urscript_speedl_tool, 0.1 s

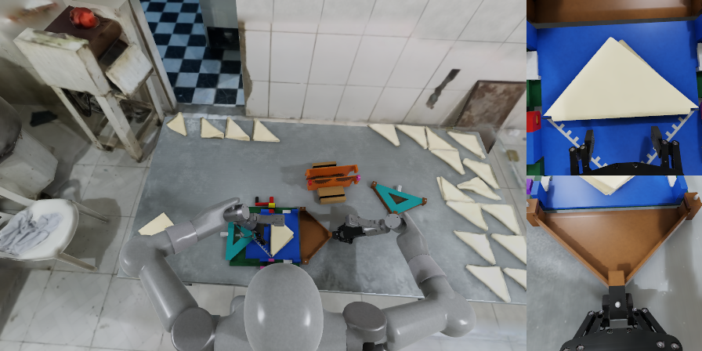R 326 1202 366, -75 66 2, 2 -1 100, 18. L 10 1192 371, 43 90 -2, -1 -1 -100, 70. Camera 1227, 0 87 49, 100 0 0

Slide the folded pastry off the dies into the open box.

speedl(in_tool([0.009, 0.000, 0.012, 0.02, 0.02, 0.00]), a=5) # right
rq_move(241) # right
speedl(in_tool([-0.010, -0.003, 0.019, -0.02, -0.20, -0.06]), a=5) # left
rq_move(1) # left
